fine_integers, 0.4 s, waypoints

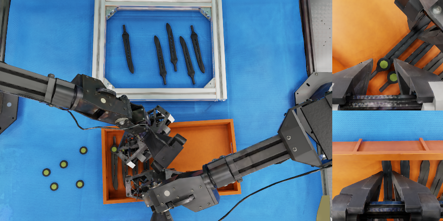R -187 2 18, 12 0 -99, -7 100 -1, 12. L -109 8 31, -27 -35 -90, -76 65 -1, 30. Camera -162 16 787, 19 -4 -98, 1 -100 4
-18686,188,1810,-1107,30243,-14,1217,-10853,750,3076,11405,-24690,2842,2989

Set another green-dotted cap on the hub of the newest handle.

-18686,189,1812,-1108,30243,-13,669,-10842,967,4651,11461,-24693,2790,2804
